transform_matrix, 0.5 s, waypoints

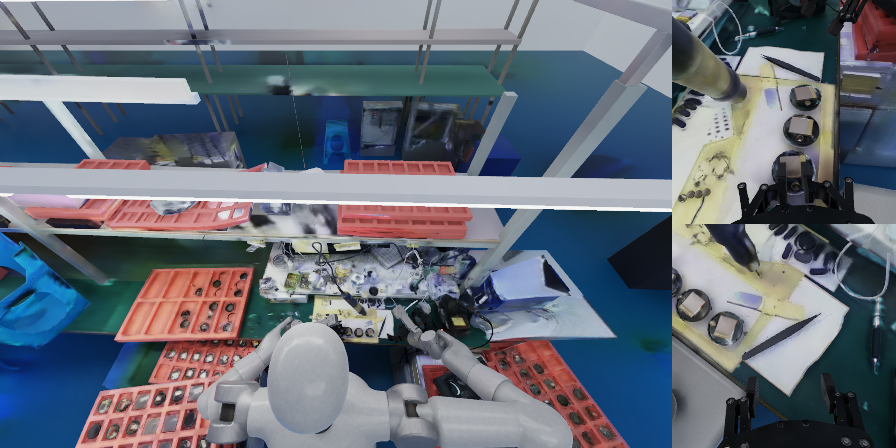R 335 -289 73, 44 37 -82, 63 -78 -1, 59. L 343 -60 37, 19 -84 -50, -98 -22 0, 14. Camera -56 -49 1276, 65 3 -76, 3 -100 -1
right matrix: 0.639 0.629 0.444 0.335 0.511 -0.778 0.366 -0.289 0.575 -0.007 -0.818 0.073; gripper: 0.059
left matrix: 0.114 -0.975 0.190 0.343 -0.492 -0.221 -0.842 -0.060 0.863 0.003 -0.505 0.037; gripper: 0.014

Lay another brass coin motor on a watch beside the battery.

right matrix: 0.638 0.630 0.443 0.335 0.512 -0.777 0.366 -0.289 0.575 -0.006 -0.818 0.073; gripper: 0.060
left matrix: 0.359 -0.680 0.639 0.392 -0.341 -0.733 -0.588 -0.035 0.869 -0.007 -0.495 0.038
